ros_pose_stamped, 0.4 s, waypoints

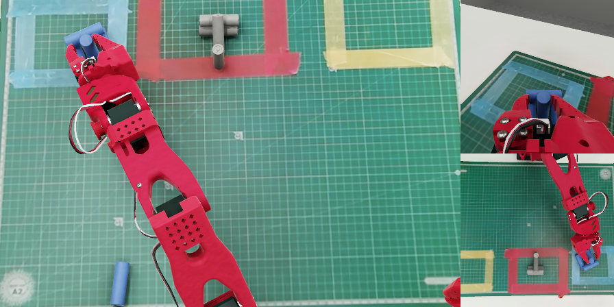R 349 190 57, 77 40 -50, 46 -89 0, 24. Camera -10 1 871, 26 1 -96, 0 -100 -1
pose: {position: {x: 0.3489, y: 0.1897, z: 0.0567}, orientation: {x: -0.841, y: -0.204, z: -0.486, w: 0.120}}
gripper: {position: 0.0238}

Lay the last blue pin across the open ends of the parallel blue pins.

pose: {position: {x: 0.3090, y: 0.1804, z: 0.0790}, orientation: {x: -0.858, y: -0.232, z: -0.446, w: 0.101}}
gripper: {position: 0.0587}
